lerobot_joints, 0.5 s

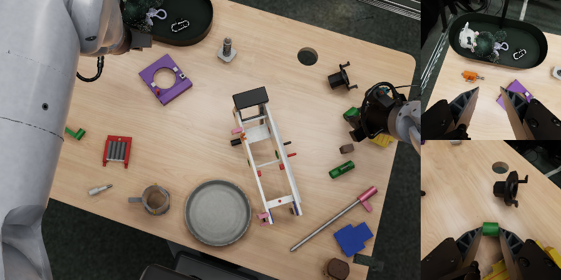R joints -36 -62 -8 -38 53 8 32, 515 -171 21, 29 42 -86, 83 -56 1, 27. L joints -4 -80 104 -73 173 1 -13, 480 350 79, 36 6 -93, 22 -98 2, 39. Camera 93 23 937, 27 9 -96, 33 -95 0
{"right_j1.pos": -36.0, "right_j2.pos": -61.8, "right_j3.pos": -8.4, "right_j4.pos": -37.6, "right_j5.pos": 52.7, "right_j6.pos": 8.0, "right_j7.pos": 32.2, "right_grip.pos": 35, "left_j1.pos": -3.8, "left_j2.pos": -80.3, "left_j3.pos": 104.3, "left_j4.pos": -72.9, "left_j5.pos": 172.9, "left_j6.pos": 0.6, "left_j7.pos": -13.4, "left_grip.pos": 50}

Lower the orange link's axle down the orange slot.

{"right_j1.pos": -36.0, "right_j2.pos": -61.8, "right_j3.pos": -8.4, "right_j4.pos": -37.6, "right_j5.pos": 52.7, "right_j6.pos": 8.0, "right_j7.pos": 32.2, "right_grip.pos": 0, "left_j1.pos": 1.4, "left_j2.pos": -80.3, "left_j3.pos": 114.6, "left_j4.pos": -64.7, "left_j5.pos": 175.7, "left_j6.pos": 5.0, "left_j7.pos": -24.7, "left_grip.pos": 50}
